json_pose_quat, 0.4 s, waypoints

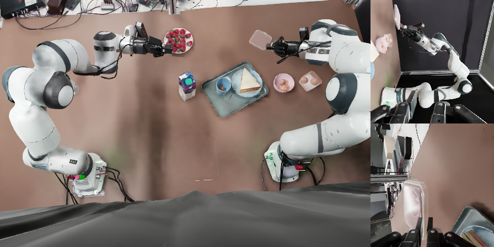R 548 -480 209, 50 68 -54, -32 -44 -84, 10. L 482 46 342, -24 -96 10, 2 10 100, 30. Camera -143 3 1304, 26 -1 -97, -6 -100 -1
{"right": {"position": [0.548, -0.480, 0.209], "rotation": [0.455, -0.835, 0.273, -0.148], "gripper": 0.010}, "left": {"position": [0.482, 0.046, 0.342], "rotation": [0.735, 0.666, -0.083, -0.091], "gripper": 0.030}}

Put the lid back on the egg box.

{"right": {"position": [0.469, -0.668, 0.145], "rotation": [0.420, -0.803, 0.375, -0.195], "gripper": 0.000}}
